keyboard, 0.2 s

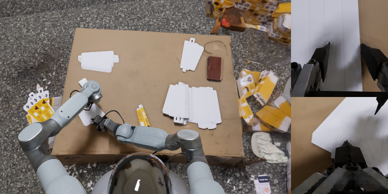R -303 1379 374, -73 55 41, 49 0 87, 0. L -312 1373 465, -20 98 7, 78 12 61, 46. Camera 1389, 1 94 35, 100 -1 0

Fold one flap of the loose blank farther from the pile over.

R> s1 L> a1 r1 s3 x1
